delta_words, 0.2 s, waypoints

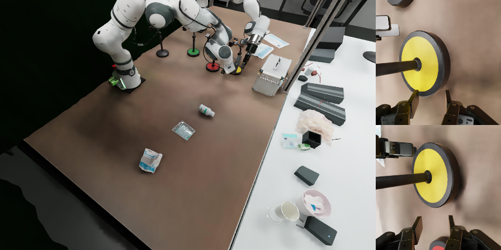R 303 723 1056, 26 72 64, -31 69 -65, 43. L 443 735 1079, -33 79 -51, 40 61 69, 43. Camera 765, 1 82 57, 100 -1 0

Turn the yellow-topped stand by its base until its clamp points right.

R right 16 down 15 tipnear 1 tipright 1 close 1 L left 4 down 2 near 6 tipnear 1 close 1
